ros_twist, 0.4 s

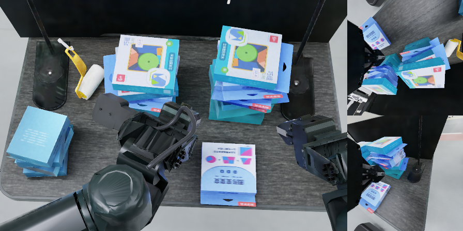R 490 -178 157, 58 25 -77, -75 -21 -63, 0. L 506 0 157, 54 -34 -77, 71 -32 63, 0. Camera 163 29 907, 42 1 -91, 2 -100 0

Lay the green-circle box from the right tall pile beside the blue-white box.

right_twist: {linear: {x: 0.145, y: -0.035, z: 0.134}, angular: {x: -0.01, y: -0.01, z: -0.06}}
right_gripper: {position: 0.000}
left_twist: {linear: {x: 0.175, y: -0.025, z: 0.131}, angular: {x: 0.00, y: 0.00, z: -0.18}}
left_gripper: {position: 0.000}
